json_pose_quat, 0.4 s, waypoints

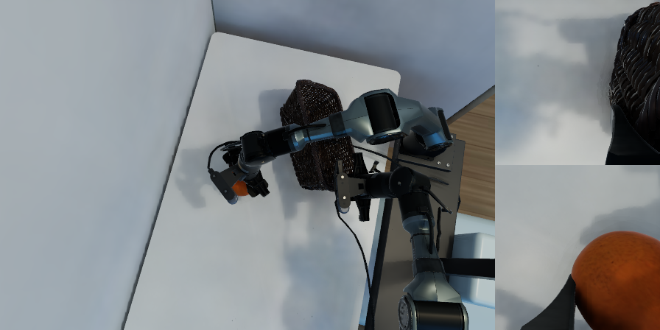R 436 -82 66, 11 12 -99, 78 -63 1, 81. L 185 -113 101, 44 -1 -90, 33 -93 17, 13. Camera 368 105 1066, 6 -22 -97, -97 -25 -1
{"right": {"position": [0.436, -0.082, 0.066], "rotation": [0.031, -0.898, -0.431, -0.077], "gripper": 0.081}, "left": {"position": [0.185, -0.113, 0.101], "rotation": [0.045, 0.957, 0.184, 0.220], "gripper": 0.013}}

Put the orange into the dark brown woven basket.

{"right": {"position": [0.440, -0.118, 0.252], "rotation": [0.087, -0.946, -0.234, -0.208], "gripper": 0.074}, "left": {"rotation": [0.046, 0.957, 0.184, 0.220], "gripper": 0.000}}
